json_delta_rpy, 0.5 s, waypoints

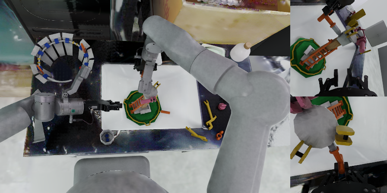R 505 -121 70, -1 1 -100, 12 99 1, 13. L 365 -13 65, 12 -93 -35, -48 -36 80, 20. Camera 138 10 881, 30 -15 -94, -5 -99 15

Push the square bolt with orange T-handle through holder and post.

{"right": {"position": {"x": -7.0, "y": -1.3, "z": 1.4}, "rotation": {"roll": -0.5, "pitch": -0.5, "yaw": -0.5}, "grip": 0.00}, "left": {"position": {"x": -0.2, "y": -0.1, "z": 0.0}, "grip": 0.30}}
